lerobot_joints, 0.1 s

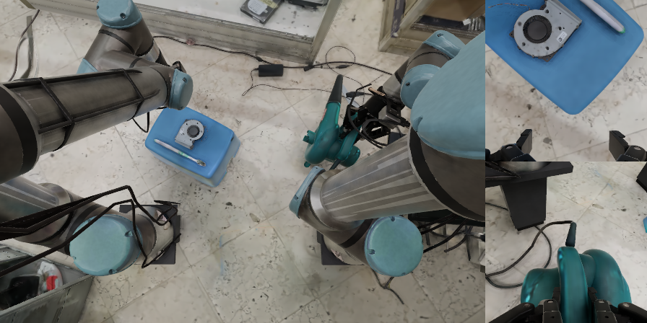R joints 54 -82 137 -114 -87 -12, 276 -302 191, -38 33 -86, 44 88 14, 31. L joints 69 -75 130 -142 -92 -33, 435 250 187, -6 -1 -100, -23 97 0, 87. Camera 75 2 941, 17 2 -99, 0 -100 -2
{"right_j1.pos": 54.0, "right_j2.pos": -82.2, "right_j3.pos": 136.5, "right_j4.pos": -113.8, "right_j5.pos": -87.5, "right_j6.pos": -12.0, "right_grip.pos": 36, "left_j1.pos": 69.4, "left_j2.pos": -75.3, "left_j3.pos": 130.3, "left_j4.pos": -142.0, "left_j5.pos": -92.0, "left_j6.pos": -33.5, "left_grip.pos": 100}

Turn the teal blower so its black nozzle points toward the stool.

{"right_j1.pos": 59.4, "right_j2.pos": -80.2, "right_j3.pos": 133.9, "right_j4.pos": -113.3, "right_j5.pos": -93.1, "right_j6.pos": -21.7, "right_grip.pos": 0, "left_j1.pos": 69.4, "left_j2.pos": -75.3, "left_j3.pos": 130.3, "left_j4.pos": -142.0, "left_j5.pos": -92.0, "left_j6.pos": -33.5, "left_grip.pos": 100}
